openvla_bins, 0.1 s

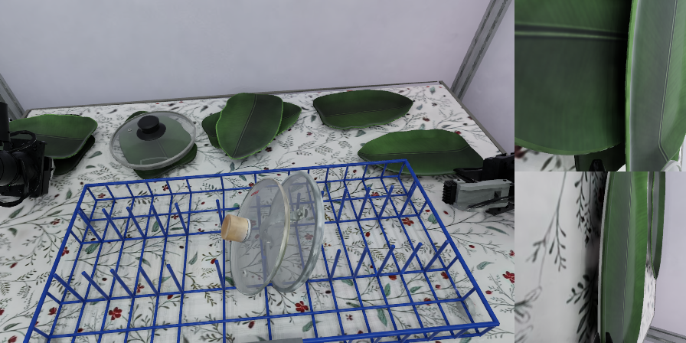R 397 1 619, -36 -25 90, -10 -95 -30, 2. L -424 -7 649, -11 -2 99, 8 -100 -1, 0. Camera 486, -3 -68 -73

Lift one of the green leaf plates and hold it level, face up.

128 128 128 128 128 128 0 128 126 126 132 128 128 0
